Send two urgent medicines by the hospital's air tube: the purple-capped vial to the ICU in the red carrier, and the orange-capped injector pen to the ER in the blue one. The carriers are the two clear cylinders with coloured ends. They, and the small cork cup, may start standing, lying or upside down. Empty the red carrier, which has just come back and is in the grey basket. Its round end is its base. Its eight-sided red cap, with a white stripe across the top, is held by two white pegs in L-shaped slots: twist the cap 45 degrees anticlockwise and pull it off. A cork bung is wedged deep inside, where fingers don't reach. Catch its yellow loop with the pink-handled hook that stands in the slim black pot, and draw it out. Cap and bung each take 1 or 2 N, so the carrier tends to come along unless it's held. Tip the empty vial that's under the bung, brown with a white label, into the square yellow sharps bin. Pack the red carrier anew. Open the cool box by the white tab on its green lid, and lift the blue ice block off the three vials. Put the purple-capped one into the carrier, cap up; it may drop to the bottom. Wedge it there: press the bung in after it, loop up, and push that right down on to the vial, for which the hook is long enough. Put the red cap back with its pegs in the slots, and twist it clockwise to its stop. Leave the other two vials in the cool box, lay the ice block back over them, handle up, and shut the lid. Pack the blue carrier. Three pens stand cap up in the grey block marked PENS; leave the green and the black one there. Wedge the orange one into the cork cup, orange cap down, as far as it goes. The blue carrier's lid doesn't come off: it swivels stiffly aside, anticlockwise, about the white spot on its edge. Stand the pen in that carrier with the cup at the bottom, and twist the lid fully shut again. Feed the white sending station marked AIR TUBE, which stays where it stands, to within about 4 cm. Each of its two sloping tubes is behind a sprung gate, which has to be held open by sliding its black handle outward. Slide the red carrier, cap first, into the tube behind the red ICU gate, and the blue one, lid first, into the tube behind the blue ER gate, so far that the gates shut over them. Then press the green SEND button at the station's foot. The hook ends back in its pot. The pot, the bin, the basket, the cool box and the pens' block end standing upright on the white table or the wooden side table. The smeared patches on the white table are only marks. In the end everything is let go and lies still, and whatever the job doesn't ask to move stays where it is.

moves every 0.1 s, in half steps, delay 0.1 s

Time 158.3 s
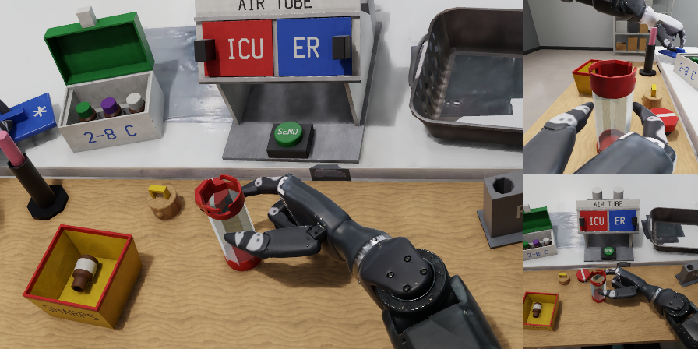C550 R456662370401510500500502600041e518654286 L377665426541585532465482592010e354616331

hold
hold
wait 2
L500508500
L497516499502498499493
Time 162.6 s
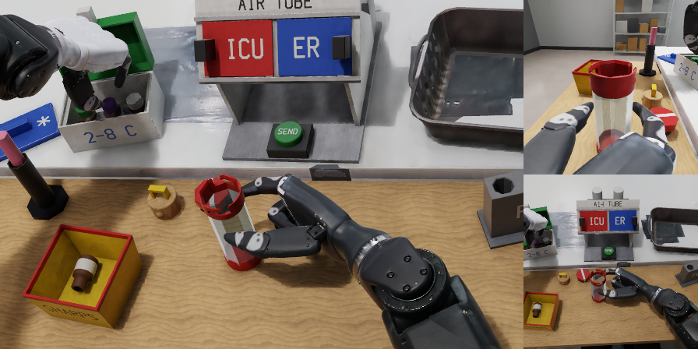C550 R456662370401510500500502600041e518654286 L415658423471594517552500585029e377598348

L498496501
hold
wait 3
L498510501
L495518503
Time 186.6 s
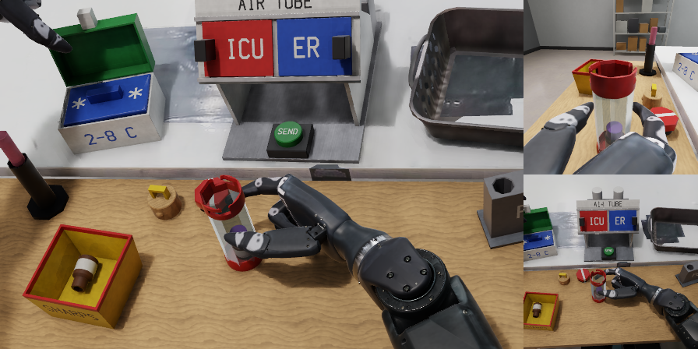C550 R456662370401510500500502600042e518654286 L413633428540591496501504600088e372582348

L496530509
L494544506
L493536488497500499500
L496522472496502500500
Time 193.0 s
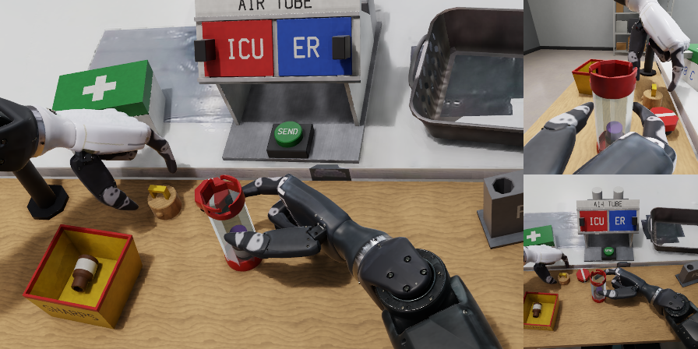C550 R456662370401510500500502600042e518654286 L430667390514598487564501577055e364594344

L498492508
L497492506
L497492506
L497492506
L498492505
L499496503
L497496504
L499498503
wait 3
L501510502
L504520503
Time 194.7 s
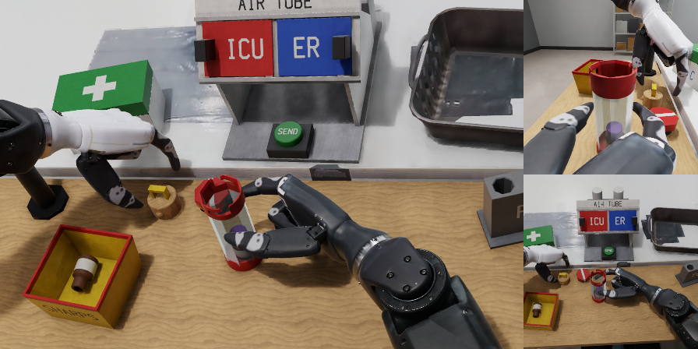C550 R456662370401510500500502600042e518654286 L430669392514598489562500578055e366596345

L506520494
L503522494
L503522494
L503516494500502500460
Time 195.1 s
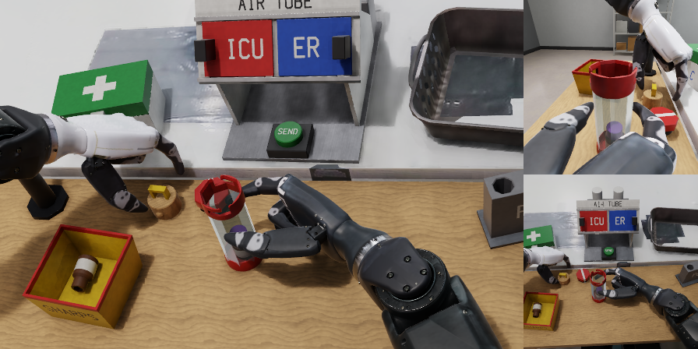C550 R456662370401510500500502600042e518654286 L431672392514598489562499578055e367597345

L503510494500502500460
L502506495500502500469
L500506496498502501471
L500506496498502501471
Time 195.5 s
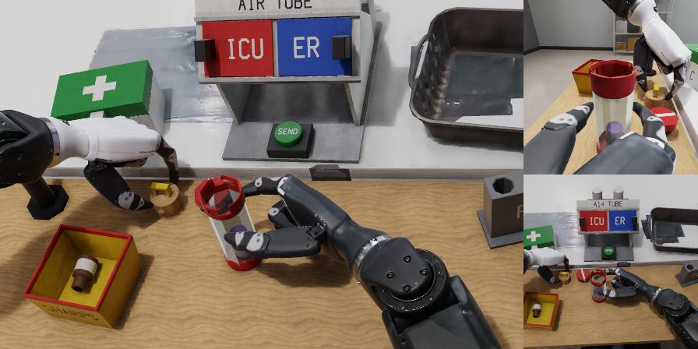C550 R456662370401510500500502600042e518654286 L431673392514598490563499578033e367598345

L500506496498500501470
L501504497
L503504496
L501504497
L501504497
L501504497
L503504496
L500504496
L500504496
L500504496
L498500497
L499494498
L500468496498502501490
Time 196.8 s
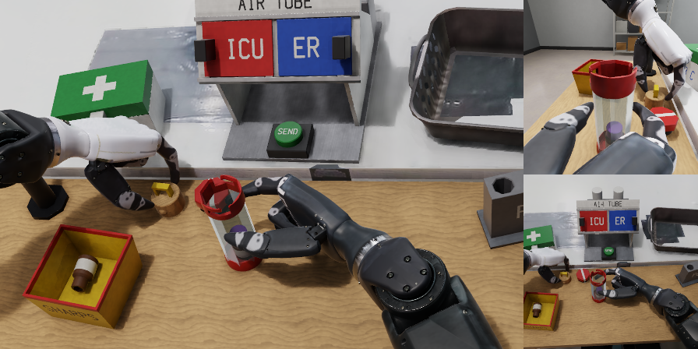C550 R456662370401510500500502600042e518654286 L431673392514598490563499578033e367598345

L501444493498504501490
L508408489497510499490
L515382485498514497490
L534368474500524496490
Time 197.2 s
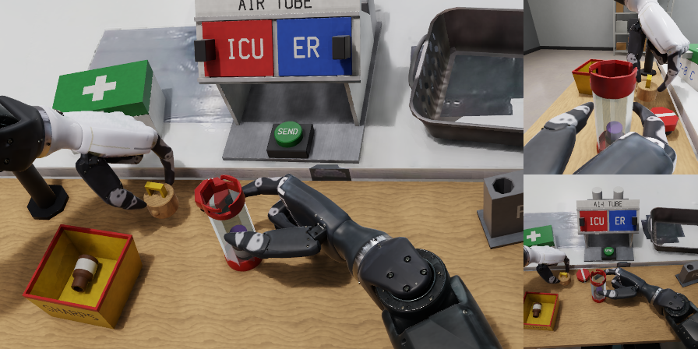C550 R456662370401510500500502600042e518654286 L432665387512598484567504574033e365592345

L544368468501528497490
L565382461503536496490
L580394458507540496490e527458512
L587434458509540495490e541484516
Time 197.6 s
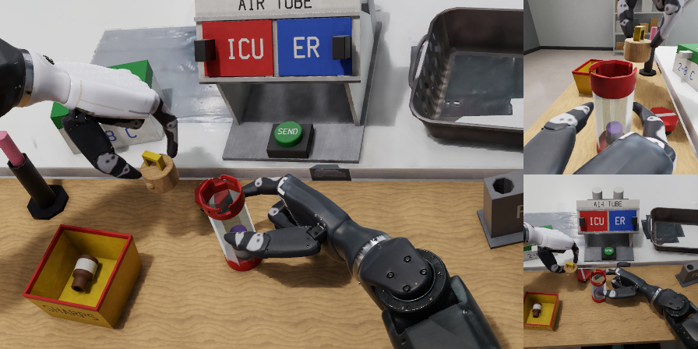C550 R456662370401510500500502600042e518654286 L441644379509598481581504559033e366580346

L593468457509542495490
L567496467505532497490
L543506483503520498490
L517502497503508498490
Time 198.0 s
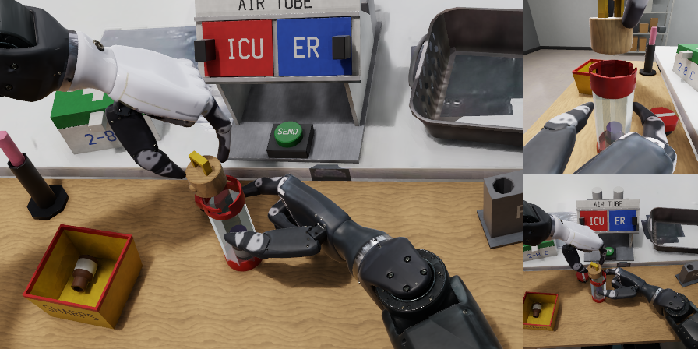C550 R456662370401510500500502600042e518654286 L455639371506598482593501537033e374579349

L505498504
L502494503
L500494504
L502494503
L502494503
L499494503
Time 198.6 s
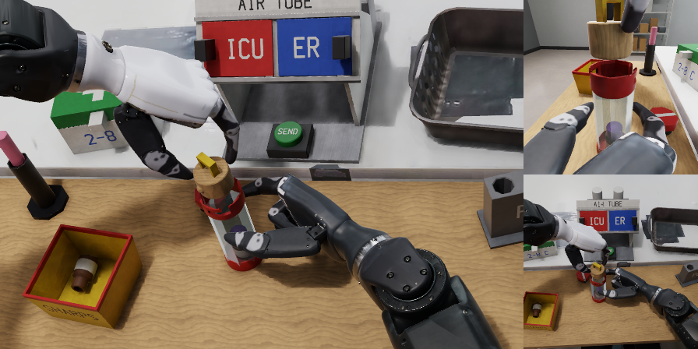C550 R456662370401510500500502600042e518654286 L456640371506598483594500535033e376580349

L499496503
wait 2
L498504501498500501490
L497512502496500505490
L498510501
L499512498
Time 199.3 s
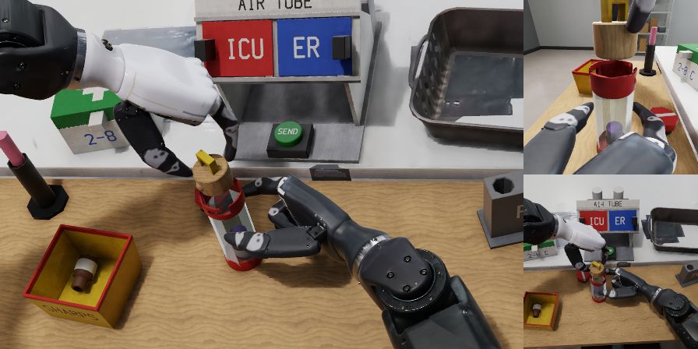C550 R456662370401510500500502600042e518654286 L456640372506598483594501535033e376580349

L501514497
L499518498
L498520497
L501516497
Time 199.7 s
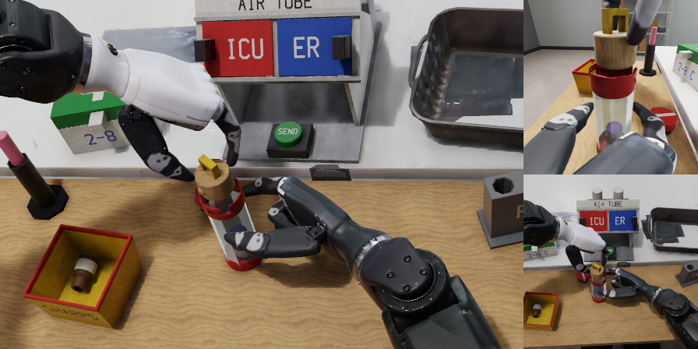C550 R456662370401510500500502600042e518654286 L456643372505598482594502535033e377581350

L501514497
L501516497
L499518498
L497520499
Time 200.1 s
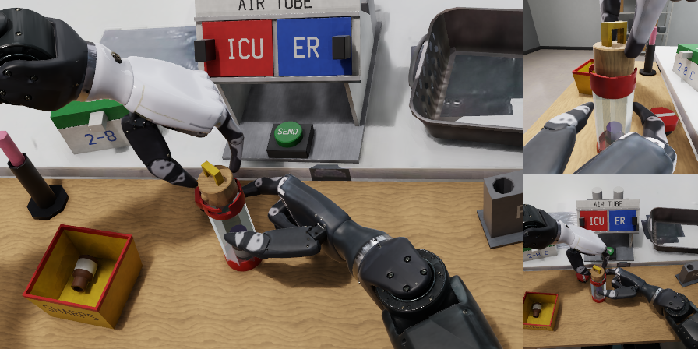C550 R456662370401510500500502600042e518654286 L456644372505598482594501535033e377582350

L497516499
L497516499
L498518501
L497516499
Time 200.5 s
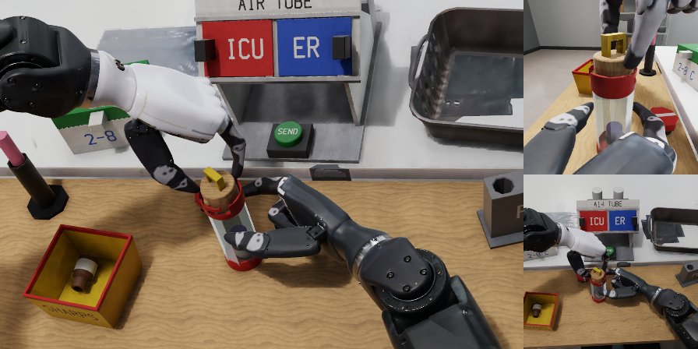C550 R456662370401510500500502600042e518654286 L456647372505598482594501535033e377584350

L497512499
L497506499
L499506498
L499506498
L499506498
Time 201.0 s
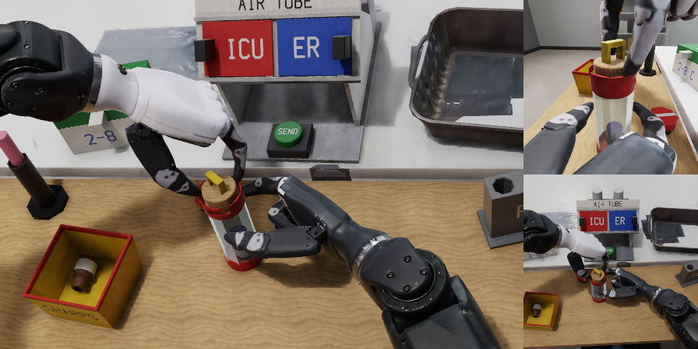C550 R456662370401510500500502600042e518654286 L456648372505598482594501535033e377584350

L497504499
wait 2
L500502500498500501540
L500502500498500501540
L500502500500498500540
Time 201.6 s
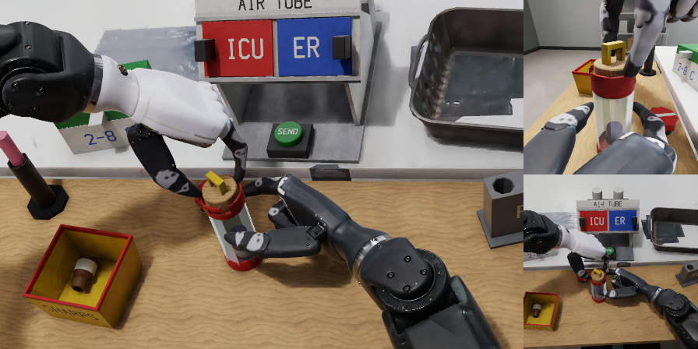C550 R456662371400510500500502600042e518654286 L456648372505598482594502535046e377585350

L499502498500500500533
L502496499500502500523
L501494502500500500511
L501494502
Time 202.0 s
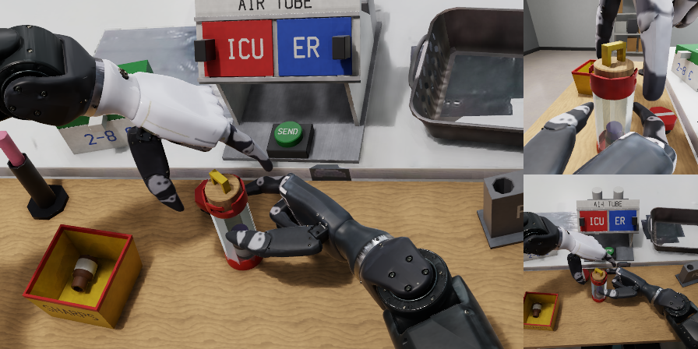C550 R456662371400510500500502600042e518654286 L456649372504598481594503535087e377585350

hold
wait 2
R500498500500508500490 L501492502
R500498500500516500490 L501486502
R499498498501532502490 L500478500
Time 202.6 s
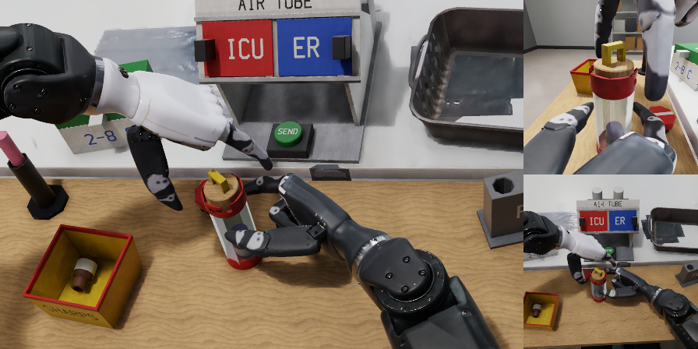C550 R456662371401511503503502600042e517655285 L456649372504598481594503535088e377584350

R499498494499546503490 L500470500
R494500490498554505490 L501470502
R489502485499556507490 L501474502
R488502486498554508490 L490480494501502511500
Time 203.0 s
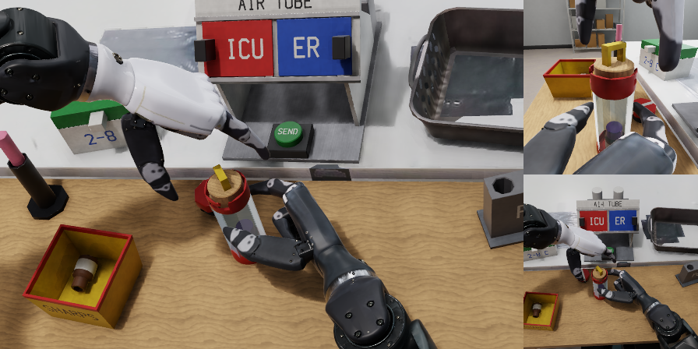C550 R457662372407513535535500594042e509660275 L456644372504598481594503535088e377581350

R486502487499550510490 L478480489503502521500
R485502490498538508490 L462466480505504538500
R485504490498526508490 L447456475507506553500
R493502495497512506490 L459456479509506545500
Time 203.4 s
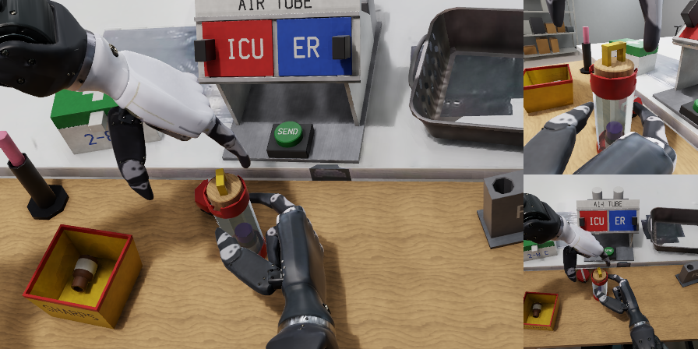C550 R456662371422511561562500579042e494663266 L449641369483597482591522534088e379574350

R495502496e504500500 L476464486508506530500
Re514500504 L491482489502504515500e512484500
R505504502 L497496495501502506500
R511504503
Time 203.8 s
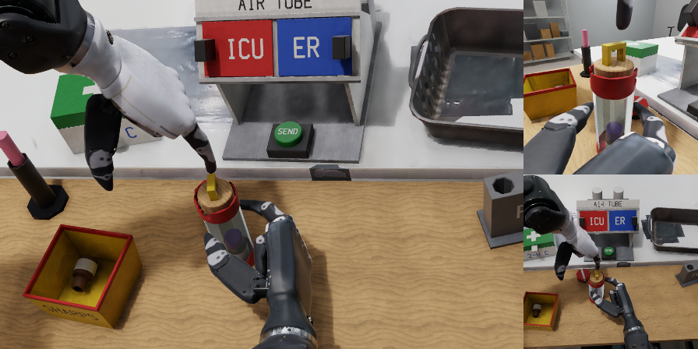C550 R454662370423509563564503577042e491663265 L444635366464592486586538533088e382565349

R509502504
R505502502
hold
hold
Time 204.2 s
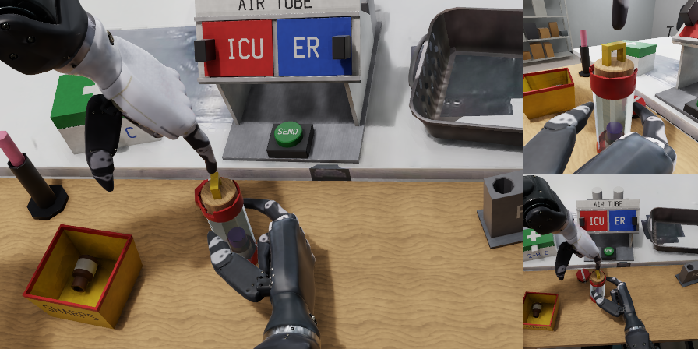C550 R455662370423509563564503577041e492663265 L444635366464592487586538533088e382566349

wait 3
L497506499
L497510499
L496510497
L499512498
L499514498
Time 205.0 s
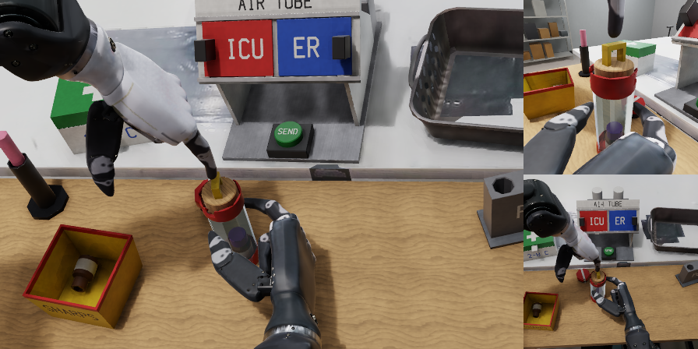C550 R455662370423509564564503577041e492663265 L444637366464592487586539533088e382567350

L499514498
L499516498
L499516498
L499514498
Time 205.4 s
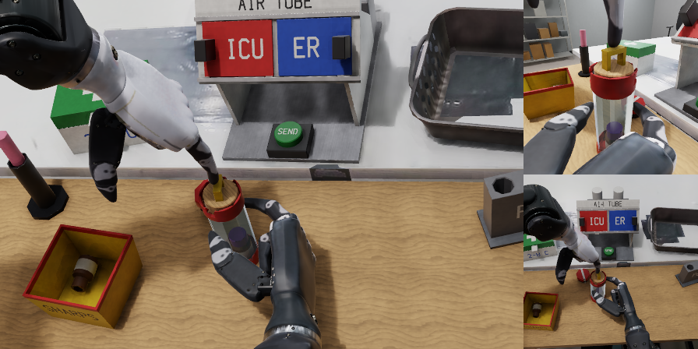C550 R455662370423509564564503577041e492663265 L444639366464592487586538533088e382568350

L500516500
L502516499
L502516499
L502516499
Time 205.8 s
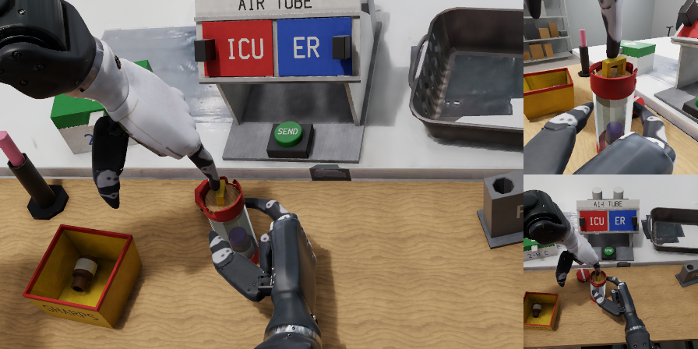C550 R455662370423509564564503577041e492663265 L443641366464592487586538533088e382570350

L502518499
L501516497
L501516497
L502518499
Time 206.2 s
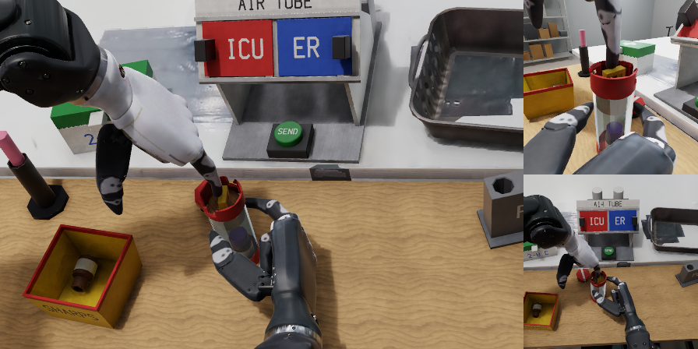C550 R455662370423509564564503577041e492663265 L443644366464592487586538533088e382571350

L502516499
L502516499
L502518499
L502516499
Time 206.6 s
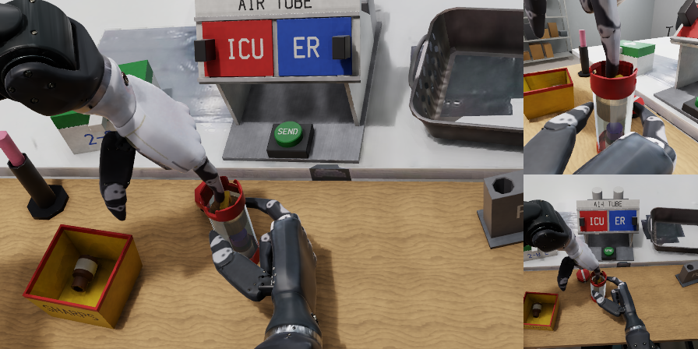C550 R455662370424509564564503577041e492663265 L443646366464592487586538533088e382573350

L502516499
L502518499
L502516499
L502518499
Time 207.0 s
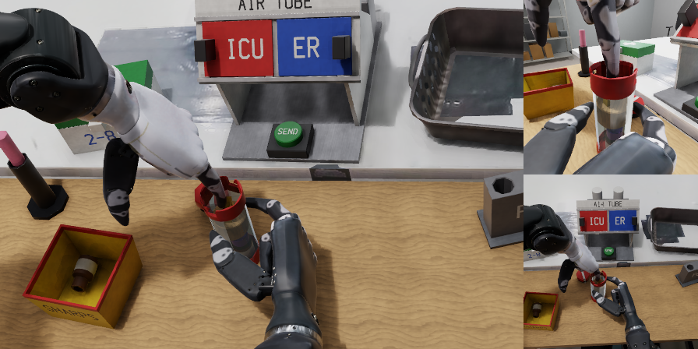C550 R455662370424509564564503577041e492663265 L443649366464592487586538533088e382574351

L502518499
L502516499
L502516499
L502518499
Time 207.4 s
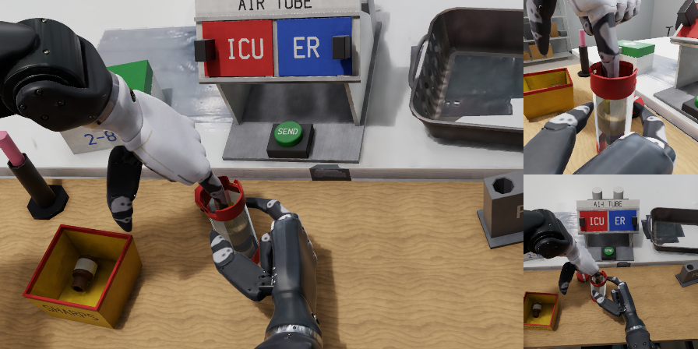C550 R455662370424509564564503577041e492663265 L443651366464592487586538533088e382576351

L502518499
L500500500
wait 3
L501494502
L503484501
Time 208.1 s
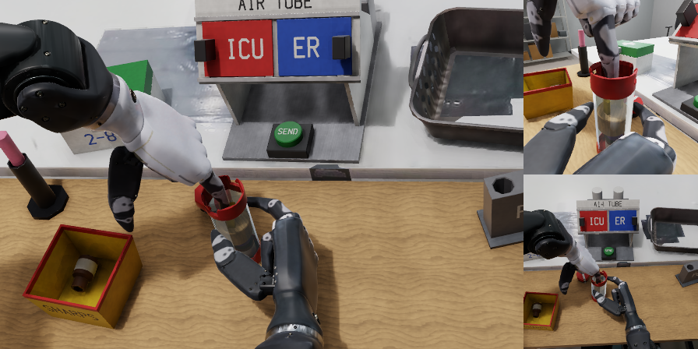C550 R456662370424509564565503576041e492663265 L443651366464593487587538533088e383575351

L507458501
L509432500
L508432502
Re516500507 L506442506
